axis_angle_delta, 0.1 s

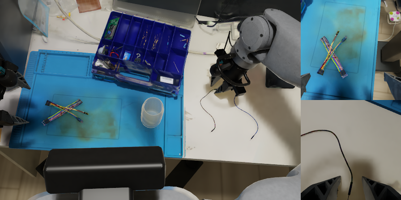R 403 -281 10, -8 25 -96, 96 29 -1, 22. L 298 208 153, 3 -45 -89, -100 -5 0, 83. Camera 0 -16 846, 40 -8 -91, -5 -100 7

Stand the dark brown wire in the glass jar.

right position: 0.0 0.0 -0.1; gripper: 1.8
left position: 0.0 0.0 0.0; rotation: 0.18 -0.66 0.73 0.1
